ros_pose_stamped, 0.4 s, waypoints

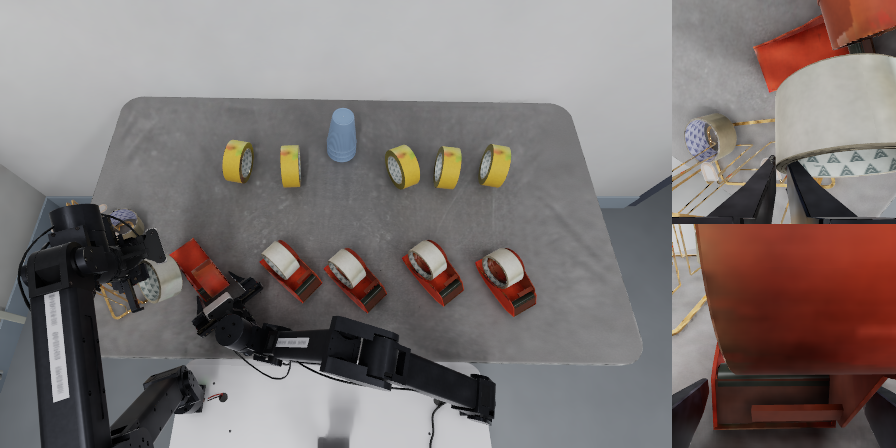R 238 277 27, 73 62 -28, 65 -76 2, 86. L 233 371 219, 36 8 -93, -87 -35 -36, 6. Camera 0 1 907, 42 -1 -91, 1 -100 1
right_pose: {position: {x: 0.2379, y: 0.2770, z: 0.0271}, orientation: {x: -0.748, y: -0.285, z: -0.565, w: 0.199}}
right_gripper: {position: 0.0863}
left_pose: {position: {x: 0.2329, y: 0.3710, z: 0.2185}, orientation: {x: -0.812, y: 0.554, z: -0.128, w: 0.134}}
left_gripper: {position: 0.0055}

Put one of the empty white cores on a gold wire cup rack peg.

right_pose: {position: {x: 0.2003, y: 0.2155, z: 0.0727}, orientation: {x: -0.818, y: -0.323, z: -0.449, w: 0.157}}
right_gripper: {position: 0.0876}
left_pose: {position: {x: 0.2968, y: 0.4142, z: 0.2489}, orientation: {x: -0.759, y: 0.611, z: 0.081, w: 0.210}}
left_gripper: {position: 0.0000}
